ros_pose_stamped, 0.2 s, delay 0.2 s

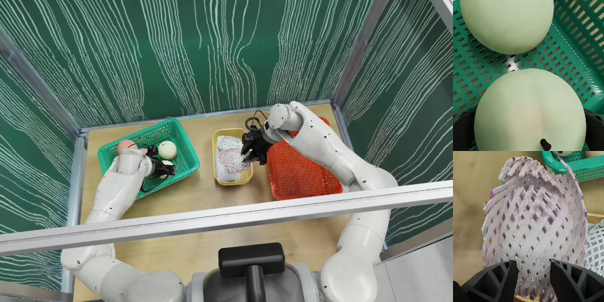R 477 -47 182, -7 52 -85, 99 13 1, 24. L 516 267 47, 31 -29 -91, -29 -94 20, 71. Camera -39 40 1231, 46 -2 -89, -9 -100 -2
right_pose: {position: {x: 0.4774, y: -0.0466, z: 0.1824}, orientation: {x: -0.633, y: -0.724, z: -0.182, w: 0.204}}
right_gripper: {position: 0.0239}
left_pose: {position: {x: 0.5155, y: 0.2666, z: 0.0467}, orientation: {x: 0.968, y: -0.125, z: 0.177, w: 0.125}}
left_gripper: {position: 0.0707}

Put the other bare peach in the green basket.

right_pose: {position: {x: 0.5021, y: -0.0208, z: 0.1194}, orientation: {x: -0.763, y: -0.581, z: -0.225, w: 0.171}}
right_gripper: {position: 0.0000}
left_gripper: {position: 0.0305}
